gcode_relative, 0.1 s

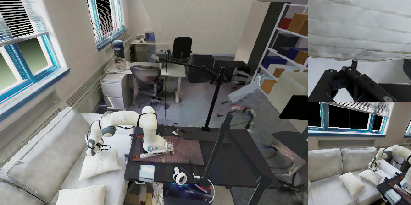R 625 -83 79, 10 -13 -99, 91 42 4, 71. Camera -103 888 1506, 6 -81 -59, -100 -7 0

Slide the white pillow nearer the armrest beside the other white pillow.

G91 G1 X0.0 Y0.0 Z0.0 A0.0 B0.1 C-0.2 S70.5
